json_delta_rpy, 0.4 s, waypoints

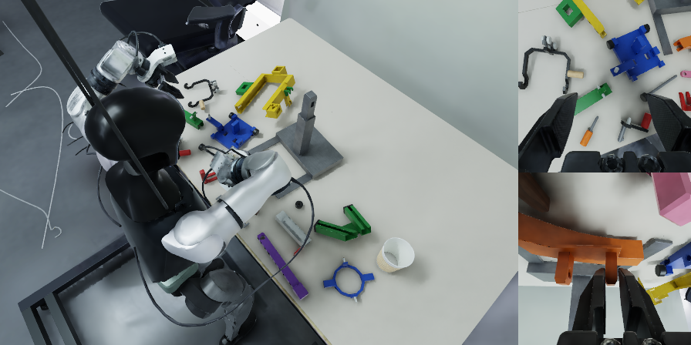R 291 35 51, 66 9 -75, -12 99 1, 10. L 233 310 173, 56 -27 -78, -33 -94 9, 66. Camera -35 -357 824, 34 40 -85, 76 -65 0

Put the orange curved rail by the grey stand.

{"right": {"position": {"x": 0.8, "y": -1.4, "z": -5.4}, "rotation": {"roll": -0.1, "pitch": 0.1, "yaw": 0.1}, "grip": 0.00}, "left": {"position": {"x": 0.0, "y": -0.1, "z": 0.0}, "rotation": {"roll": 0.0, "pitch": -0.1, "yaw": -0.1}, "grip": 0.79}}
